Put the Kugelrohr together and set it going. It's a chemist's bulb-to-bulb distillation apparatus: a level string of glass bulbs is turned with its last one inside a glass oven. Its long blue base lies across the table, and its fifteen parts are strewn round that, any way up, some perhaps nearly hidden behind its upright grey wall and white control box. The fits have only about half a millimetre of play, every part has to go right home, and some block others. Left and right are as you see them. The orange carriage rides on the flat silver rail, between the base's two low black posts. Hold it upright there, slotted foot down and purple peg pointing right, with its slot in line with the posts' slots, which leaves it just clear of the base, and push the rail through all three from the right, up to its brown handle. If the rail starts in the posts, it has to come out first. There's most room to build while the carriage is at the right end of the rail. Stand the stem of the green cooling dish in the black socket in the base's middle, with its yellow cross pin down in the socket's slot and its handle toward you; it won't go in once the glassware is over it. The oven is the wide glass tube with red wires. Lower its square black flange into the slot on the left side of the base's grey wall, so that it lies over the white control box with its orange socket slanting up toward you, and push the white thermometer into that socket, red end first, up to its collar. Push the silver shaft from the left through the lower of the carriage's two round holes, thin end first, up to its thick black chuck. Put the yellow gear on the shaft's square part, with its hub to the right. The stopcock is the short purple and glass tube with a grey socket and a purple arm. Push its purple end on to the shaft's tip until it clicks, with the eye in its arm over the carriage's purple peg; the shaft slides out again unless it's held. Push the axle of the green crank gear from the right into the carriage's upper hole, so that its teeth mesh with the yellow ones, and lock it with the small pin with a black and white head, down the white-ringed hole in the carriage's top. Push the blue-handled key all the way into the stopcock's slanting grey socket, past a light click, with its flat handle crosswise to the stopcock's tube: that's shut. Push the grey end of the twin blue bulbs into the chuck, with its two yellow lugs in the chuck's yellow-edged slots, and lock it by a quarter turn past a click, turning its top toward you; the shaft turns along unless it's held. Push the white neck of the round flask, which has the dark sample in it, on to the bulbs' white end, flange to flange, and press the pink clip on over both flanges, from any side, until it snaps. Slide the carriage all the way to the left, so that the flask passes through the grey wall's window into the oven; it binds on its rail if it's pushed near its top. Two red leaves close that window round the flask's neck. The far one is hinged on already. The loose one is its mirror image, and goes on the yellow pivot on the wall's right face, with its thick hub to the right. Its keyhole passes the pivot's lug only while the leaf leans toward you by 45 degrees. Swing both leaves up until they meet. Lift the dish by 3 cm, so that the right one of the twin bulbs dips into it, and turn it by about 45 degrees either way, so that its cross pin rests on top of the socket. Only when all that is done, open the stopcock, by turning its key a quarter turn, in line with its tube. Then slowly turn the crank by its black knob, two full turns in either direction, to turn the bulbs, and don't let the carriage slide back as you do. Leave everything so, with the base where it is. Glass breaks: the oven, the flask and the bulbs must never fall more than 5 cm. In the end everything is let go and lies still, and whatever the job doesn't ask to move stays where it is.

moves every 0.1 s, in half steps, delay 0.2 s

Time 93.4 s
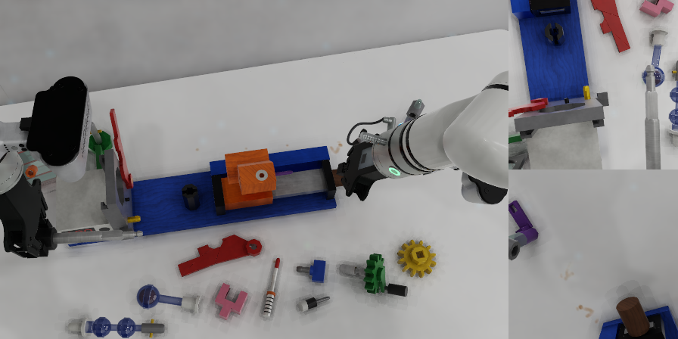C563 R531676337475591532471525408000e590603273 L437663309501599488504488401026e425571267

R493492495501522520500 L555480549513482496490
R493494493500518516500 L552490543513486496490
R493492495501520516500 L550494542516484499490
R491488495501522520500 L553500547518478499490
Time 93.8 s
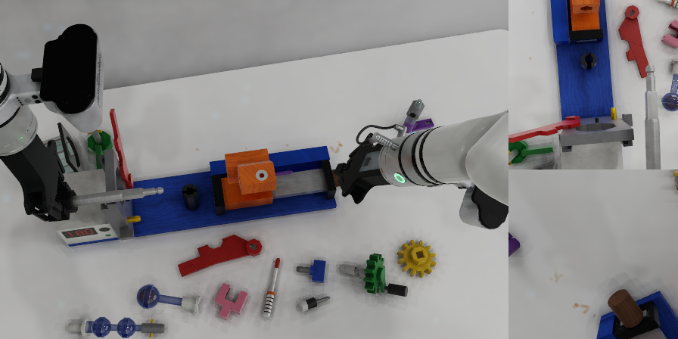C563 R530675336468587537455520413000e592607267 L446656318505600494511493401026e430568271

R495492495500516516500 L543500537514488498490
R494492497501518516500 L543500535514486498490
R492490497501524520500 L554500545516478499490
R493494493500518516500 L545500535512488498490
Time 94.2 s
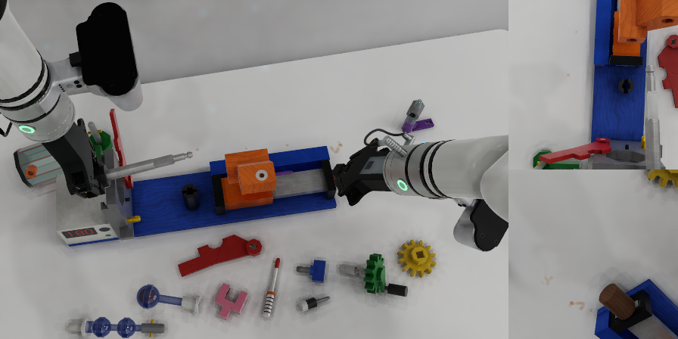C563 R529673336463583542441514420000e593611261 L454656326506600505525504403026e431568271

R493490495500518516500e510508473 L543510533516492502490
R492488497501524522500e511510467 L546522540521486505490
R498492498502516514500 L544516529516494502490
R499492496498516516500 L512532504509514507490
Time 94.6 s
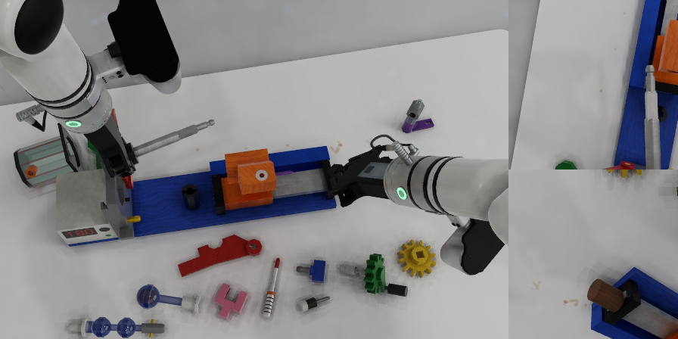C563 R527671335459578548428505431000e593614254 L462658334503598517538515409026e433570272

R489486494492522525500 L486552488506526513490
R489486492487524528500e511502483 L474564472502530514490
R489486490485520530500e517496493 L474558474502532514490
R495486493482514527500 L484532483503518509490
